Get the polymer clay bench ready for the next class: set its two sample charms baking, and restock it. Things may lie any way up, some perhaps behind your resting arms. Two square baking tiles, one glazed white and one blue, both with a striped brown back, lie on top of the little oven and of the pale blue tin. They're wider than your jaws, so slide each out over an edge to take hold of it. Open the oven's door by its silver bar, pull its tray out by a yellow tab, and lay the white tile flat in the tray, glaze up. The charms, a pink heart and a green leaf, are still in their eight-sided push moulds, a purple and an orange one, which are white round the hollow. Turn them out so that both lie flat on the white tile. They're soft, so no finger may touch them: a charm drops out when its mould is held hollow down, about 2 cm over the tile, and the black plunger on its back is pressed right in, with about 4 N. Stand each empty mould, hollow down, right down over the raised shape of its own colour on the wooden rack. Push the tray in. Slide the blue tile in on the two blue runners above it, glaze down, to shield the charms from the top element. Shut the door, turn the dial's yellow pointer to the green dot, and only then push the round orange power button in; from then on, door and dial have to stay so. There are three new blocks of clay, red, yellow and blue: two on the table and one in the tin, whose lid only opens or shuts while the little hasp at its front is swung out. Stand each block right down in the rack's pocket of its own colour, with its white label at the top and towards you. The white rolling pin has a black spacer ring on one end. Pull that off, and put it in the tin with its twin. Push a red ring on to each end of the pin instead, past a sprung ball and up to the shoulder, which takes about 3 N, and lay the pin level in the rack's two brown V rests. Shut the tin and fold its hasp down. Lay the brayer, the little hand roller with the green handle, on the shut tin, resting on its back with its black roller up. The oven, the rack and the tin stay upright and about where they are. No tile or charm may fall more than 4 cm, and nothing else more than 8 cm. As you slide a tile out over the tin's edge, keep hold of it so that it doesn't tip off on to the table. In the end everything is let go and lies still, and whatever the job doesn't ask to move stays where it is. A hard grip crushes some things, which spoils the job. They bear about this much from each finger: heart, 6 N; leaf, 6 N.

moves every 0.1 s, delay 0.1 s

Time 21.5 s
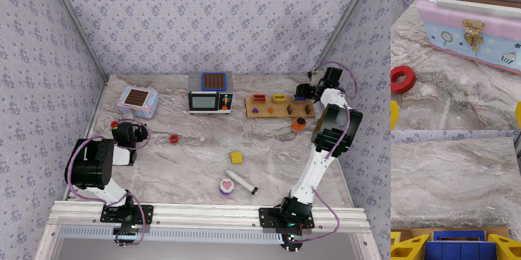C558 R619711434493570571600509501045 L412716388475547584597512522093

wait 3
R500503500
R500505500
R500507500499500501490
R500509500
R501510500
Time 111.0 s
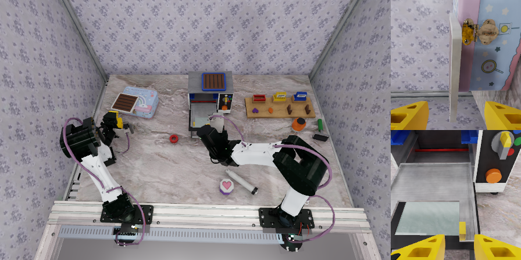C558 R508703381496544590600503503024 L400709399516506599500600494044

L499498496
L499499496
L500500496
L501501497
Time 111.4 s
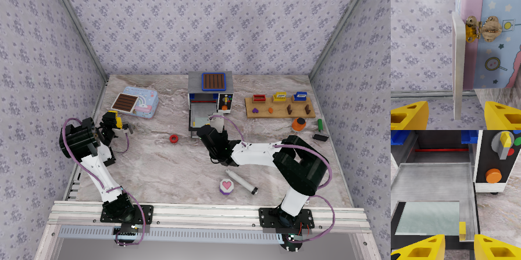C558 R508703381496544590600503503024 L400708399516505599498600496044

L502502497
L502502498
L501501498
hold
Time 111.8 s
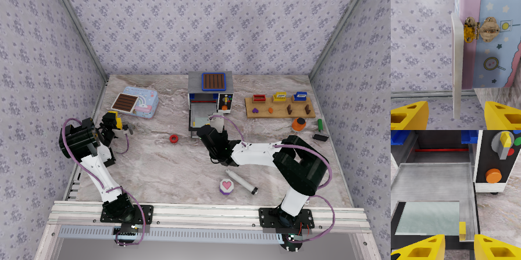C558 R508703381496544590600503503024 L400708398516505599498600495044

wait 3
L503501508501502500500
L506502514501503500500
L506502515501503500500
L505501518502503501500
L506500518502504501500
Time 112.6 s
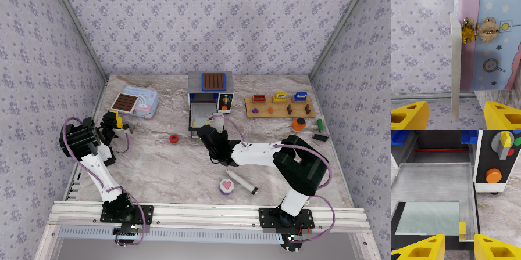C558 R508703381496544590600503503024 L400709401518504598497600496044

L505501518502503501500
L505501516502503500500
L506501514501503500500
L505500514502503500500
